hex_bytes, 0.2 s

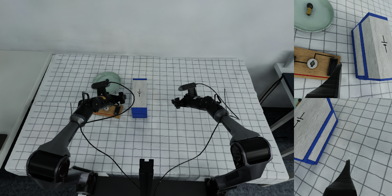R 179 792 519, -40 71 58, 90 17 40, 71. L -149 751 498, 32 72 62, 93 -37 -4, 90. Camera 928, 1 83 56, 100 -1 0

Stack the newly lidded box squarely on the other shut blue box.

8008008008008008004BE80A8027FF8008008001A2
